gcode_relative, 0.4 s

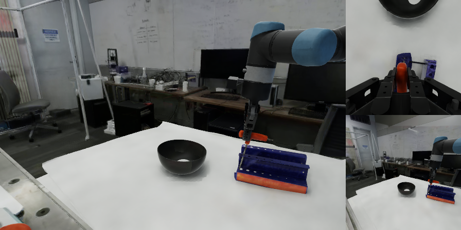R 607 -15 154, 6 9 -99, 50 -87 -5, 16. Camera 321 538 405, 71 -64 -31, -67 -74 -2

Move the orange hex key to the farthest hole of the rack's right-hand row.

G91 G1 X-10.1 Y-5.4 Z64.7 A-0.1 B0.0 C-0.1 S0.0
